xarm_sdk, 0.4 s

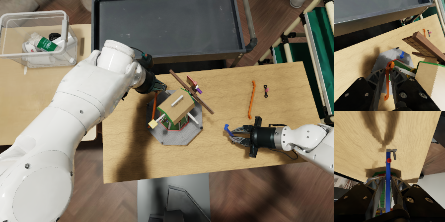R 388 -233 117, 19 66 -73, -95 32 5, 11. L 554 52 192, 7 -38 -92, -40 -86 33, 7. Camera 308 22 861, 24 -1 -97, -4 -100 0
right.set_servo_cartesian([388.4, -233.3, 116.8, 176.4, 43.3, -111.2])
right.set_gripper_position(121)
left.set_servo_cartesian([554.2, 51.9, 192.5, 160.6, -12.1, -20.8])
left.set_gripper_position(77)

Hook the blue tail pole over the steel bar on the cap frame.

right.set_servo_cartesian([363.0, -174.8, 132.9, 175.0, 45.6, -116.6])
right.set_gripper_position(0)
left.set_servo_cartesian([554.3, 52.0, 192.4, 160.5, -12.1, -20.9])
left.set_gripper_position(0)
